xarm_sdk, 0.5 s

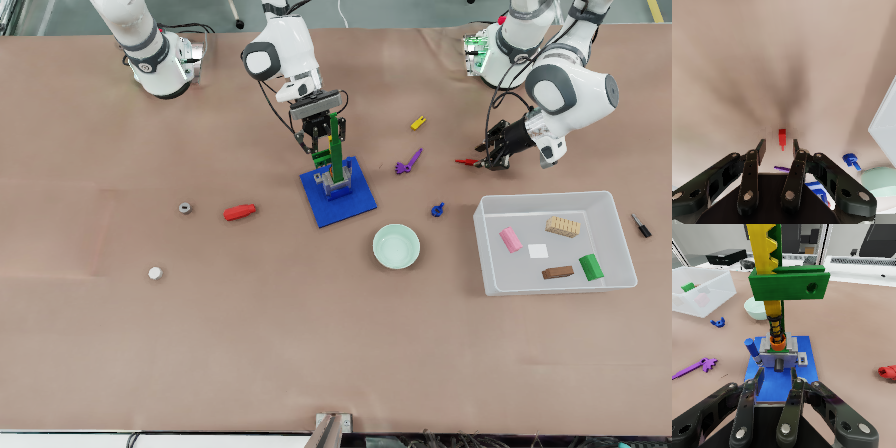R 339 -5 89, 67 26 -70, 36 -93 0, 43. L 310 408 36, -8 -49 -87, 99 -15 0, 44. Camera 871 50 1022, -35 -4 -94, 0 100 -4
right.set_servo_cartesian([339.3, -5.4, 89.2, -179.6, -45.7, 21.0])
right.set_gripper_position(424)
left.set_servo_cartesian([310.4, 408.4, 35.9, -179.7, 29.9, 81.8])
left.set_gripper_position(439)

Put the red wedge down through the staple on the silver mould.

right.set_servo_cartesian([339.3, -5.3, 89.2, -179.6, -45.7, 20.8])
left.set_servo_cartesian([314.7, 404.1, 23.1, -179.8, 29.9, 81.6])
left.set_gripper_position(442)
